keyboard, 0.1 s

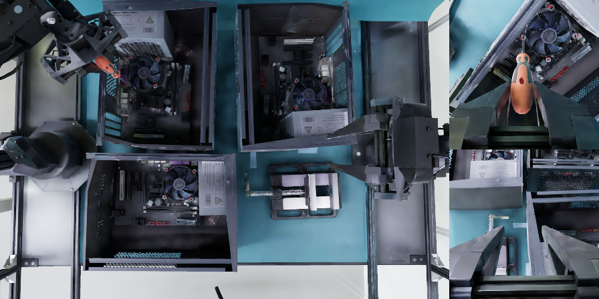R 199 473 20, -71 70 -1, -1 0 100, 42. L -244 577 206, -1 100 -1, 79 1 62, 22. Camera 830, 2 100 5, 100 -2 0

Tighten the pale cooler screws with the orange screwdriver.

L> a1 f1 q1 x22
